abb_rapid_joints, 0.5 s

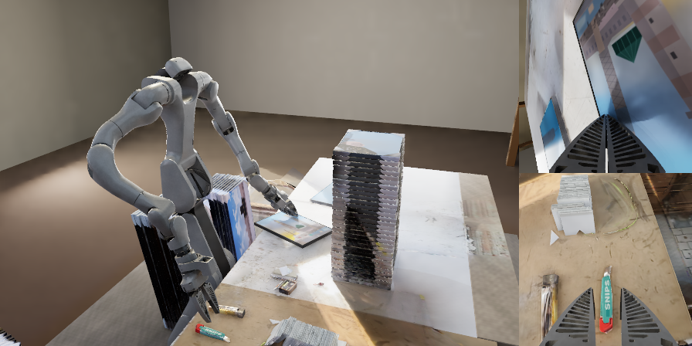R joints -119 -61 1 -98 72 -34 -14, 354 -480 91, 42 -4 -91, -10 -99 0, 46. L joints 95 52 41 -86 -9 42 24, 371 528 30, 55 45 -70, -55 -44 -71, 0. Camera 967 -1663 1095, -32 88 -34, 94 35 0
T_ROB_R: MoveAbsJ [-118.6,-61.4,1.0,-97.7,72.1,-34.0,-14.0], vmax, fine, tool0;
T_ROB_R: g_MoveTo 46.0;
T_ROB_L: MoveAbsJ [94.7,51.9,41.4,-85.8,-8.9,42.1,23.6], vmax, fine, tool0;
T_ROB_L: g_MoveTo 0.0;

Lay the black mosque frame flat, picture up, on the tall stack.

T_ROB_R: g_MoveTo 47.5;
T_ROB_L: MoveAbsJ [96.5,53.2,42.0,-89.1,-8.9,42.9,23.4], vmax, fine, tool0;
